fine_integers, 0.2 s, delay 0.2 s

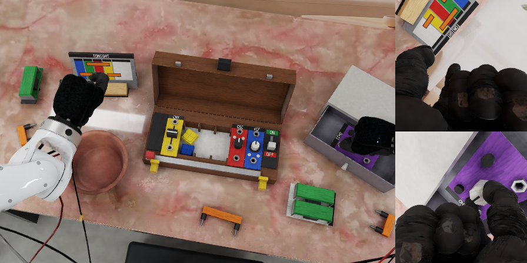R 472 -371 62, -1 -11 -99, -48 -87 10, 21, tips 15 -127 197, 9 -164 196, 8 -122 129, 21 -120 123, 31 -118 111. L 466 280 185, 55 -3 -84, 84 -4 55, 33, tips -10 120 190, -10 168 192, -1 122 126, 9 123 120, 18 125 101. Camera 85 -24 957, 38 6 -93, 15 -99 0
47221,-37092,6155,29364,-7472,208,2111,1474,-12734,19730,896,-16437,19621,825,-12166,12939,2129,-12026,12323,3148,-11772,11102,46634,27961,18543,19326,18384,5455,3314,-1026,11987,18957,-1036,16831,19242,-88,12200,12562,876,12304,11984,1780,12483,10051

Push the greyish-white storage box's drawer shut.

47057,-37041,6626,29370,-7443,182,3578,891,-12241,20004,618,-16979,19874,824,-12166,12939,2120,-12027,12310,3147,-11772,11101,46621,27954,18522,19338,18376,5463,3550,-1007,11976,18960,-1014,16795,19227,-89,12201,12560,876,12305,11983,1777,12485,10047
